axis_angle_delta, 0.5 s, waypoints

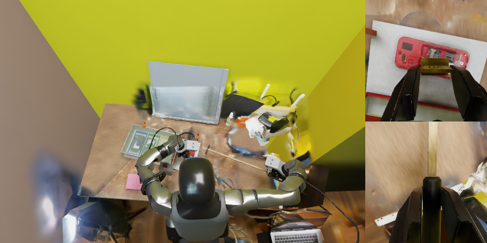R 158 -379 97, 13 26 -96, 88 -47 -1, 18. L 289 28 60, -5 -37 -93, -99 10 2, 34. Camera -143 41 1156, 50 1 -87, -3 -100 -2

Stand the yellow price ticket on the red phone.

right rotation: -0.52 0.59 -0.62 0.1; gripper: 0.0
left position: 0.3 -0.2 -0.2; rotation: -0.50 -0.87 -0.02 1.0; gripper: 0.0
